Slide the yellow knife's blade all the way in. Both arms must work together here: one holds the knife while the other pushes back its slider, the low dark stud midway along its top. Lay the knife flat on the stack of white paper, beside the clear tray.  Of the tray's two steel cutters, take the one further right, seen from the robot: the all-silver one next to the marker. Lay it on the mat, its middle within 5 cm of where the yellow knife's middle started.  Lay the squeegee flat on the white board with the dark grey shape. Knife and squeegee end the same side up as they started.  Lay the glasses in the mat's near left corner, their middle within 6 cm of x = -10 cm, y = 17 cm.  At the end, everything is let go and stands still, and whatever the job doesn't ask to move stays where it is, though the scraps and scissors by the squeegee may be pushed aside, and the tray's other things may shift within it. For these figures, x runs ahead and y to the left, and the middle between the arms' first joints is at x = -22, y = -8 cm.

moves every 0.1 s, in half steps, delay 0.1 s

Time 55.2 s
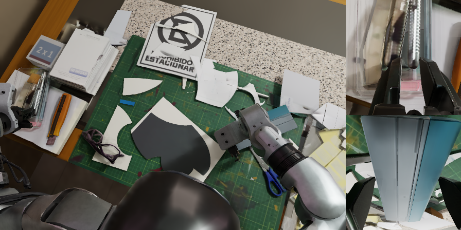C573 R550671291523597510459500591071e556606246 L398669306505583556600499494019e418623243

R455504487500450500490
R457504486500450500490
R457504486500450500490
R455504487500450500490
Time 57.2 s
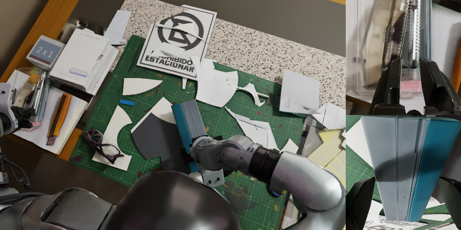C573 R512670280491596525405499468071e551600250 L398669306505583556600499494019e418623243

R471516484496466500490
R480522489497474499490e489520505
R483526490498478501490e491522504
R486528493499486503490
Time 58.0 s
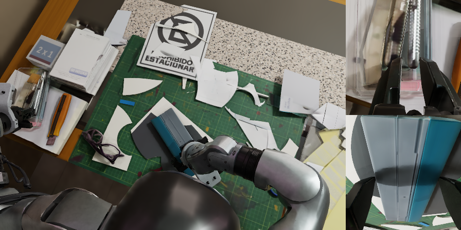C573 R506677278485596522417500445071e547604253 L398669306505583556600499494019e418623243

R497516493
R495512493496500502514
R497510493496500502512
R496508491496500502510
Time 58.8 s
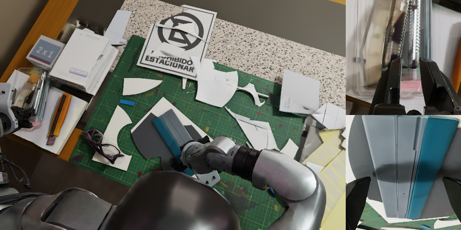C573 R506678278485596522416500445081e546606253 L398669306505583556600499494019e418623243

R498484494
R498462496
R497446497
R495442498
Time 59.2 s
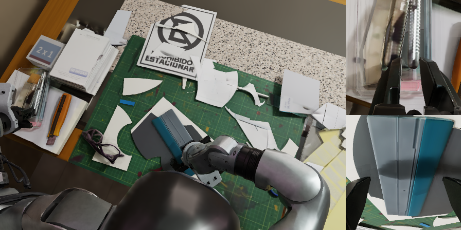C573 R506675278485597521416500445081e547604253 L398669306505583556600499494019e418623243

R494462496
R494480496
R495494498
R498494501
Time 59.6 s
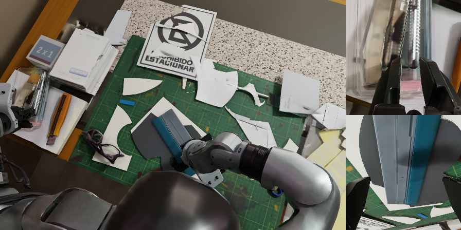C573 R506670277485597521416499445081e548600252 L398669306505583556600499494019e418623243

R498494501
R498494501
R498496501
hold
hold
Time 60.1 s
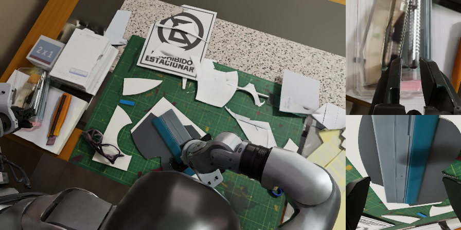C573 R506669277485597521417499445081e549599252 L398669306505583556600499494019e418623243

hold
R524494494498516501500 L498502501
R549488488494532502500 L499504503
R562484482493544503500 L497506503
R557486476491544504500 L497508503
R556486474489544505500 L496510502
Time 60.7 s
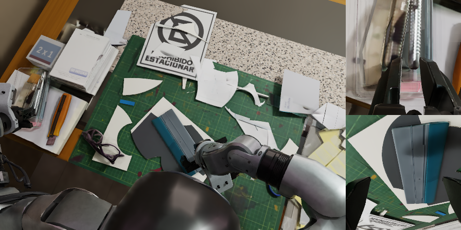C573 R515667276489597521407498462081e555597247 L398669306505583556600498494019e418623244

R559488475489544505500 L498510501
R560488477491544504500 L500510500
R559488475491544504500 L499512498
R559488475491544504500 L501512497
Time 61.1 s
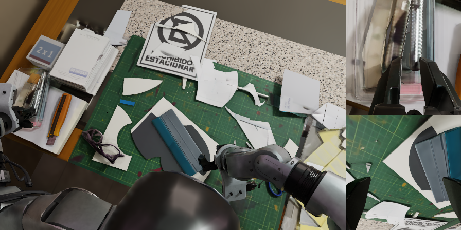C573 R527663273493598519401495490081e562595240 L398670307505583556600499493019e418624244

R561490474489544505500 L501512497
R562492473489546505500 L501510497
R564492472489546505500e521498452 L501508497
R564492472489546505500 L501508497
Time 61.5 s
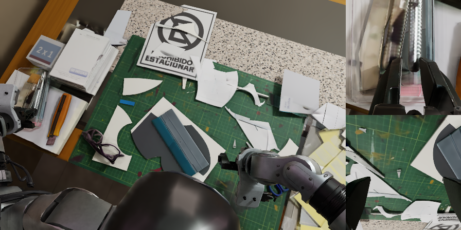C573 R539660270497599517402494518081e567592231 L398671307505583556600498493019e419624244

R562488478489544505500 L502508499
R561486480491544504500 L504508498
R565486479491546504500 L503508497
R566488476490546502500 L501506497498500501481
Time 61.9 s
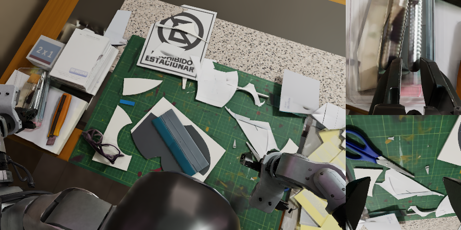C573 R551657266499599513411493545081e569591223 L398672307505583556600498494019e419625244

R566488476488546503500 L501506497498500501481
R566488476489546505500 L501506497498500501487
R569488477489548505500 L501506497498500501487
R569488477491548504500 L501506497498500501487
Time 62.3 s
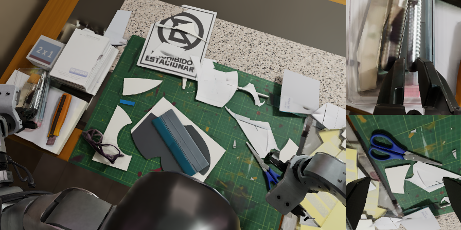C573 R563654263500600507427495568081e570589219 L398672307505582556600499493013e419625244

R567488478491546504500 L500504496
R545492483493532503500 L500504496
R539494485494528502500 L500490496
R539494485494526501500 L500478496
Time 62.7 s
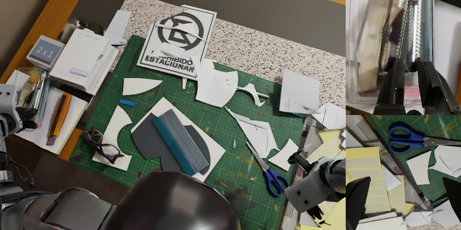C573 R573652260500600503444497583081e570589217 L398672307505583556600499493013e419625244

R541494485494528501500 L501470497
R531496487494522502500e503512497 L502468506
R518500492496514502500e503512497 L505468511
R508498499500506500500 L503472507
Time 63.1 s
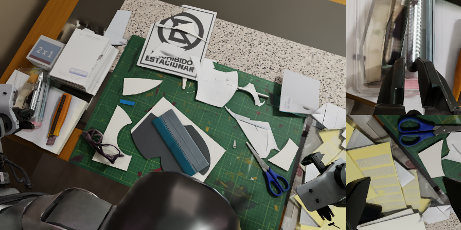C573 R579651258500600500456500590081e570589216 L398669305503584554600500494013e418623243

R503498503 L503472507
L503476507
R503504497 L504476509
R503504497 L506476508
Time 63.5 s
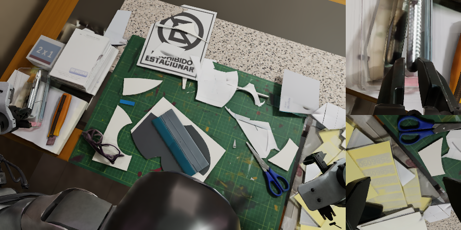C573 R579650258500600500457500590081e570590216 L397666305503584554600500494013e417622243

R503502497 L505476507
L505480507
L503484507
L504488509
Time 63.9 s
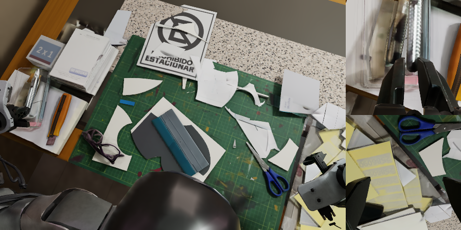C573 R580651258500600500457500590081e570590216 L398664305503584554600500494013e417621243

L503490507
L503492507
L503492507
L502494506
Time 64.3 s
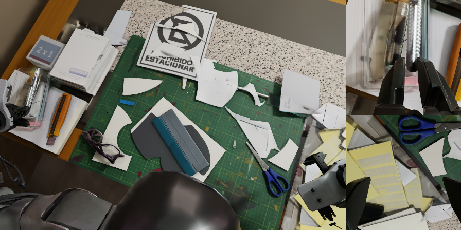C573 R580651258500600500457500590081e570590216 L398664306504584555600500494013e417621243

L502496504
L501496502
hold
hold
